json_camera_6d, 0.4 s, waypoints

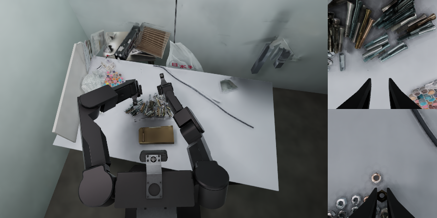R -3 -152 1286, -13 -18 98, 96 -27 8, 14. L -190 -87 1198, 0 33 94, -99 15 -5, 25. Camera 1144, -2 -41 -91
{"right": {"position": [-0.003, -0.152, 1.286], "rotation": [-0.251, -0.946, -0.206, 0.959, -0.271, 0.080], "gripper": 0.014}, "left": {"position": [-0.190, -0.087, 1.198], "rotation": [0.160, 0.932, -0.326, -0.987, 0.152, -0.053], "gripper": 0.025}}

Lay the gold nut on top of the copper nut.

{"right": {"position": [-0.010, -0.153, 1.284], "rotation": [-0.246, -0.946, -0.209, 0.958, -0.270, 0.093], "gripper": 0.009}, "left": {"position": [-0.190, -0.087, 1.198], "rotation": [0.160, 0.932, -0.325, -0.987, 0.153, -0.048], "gripper": 0.024}}
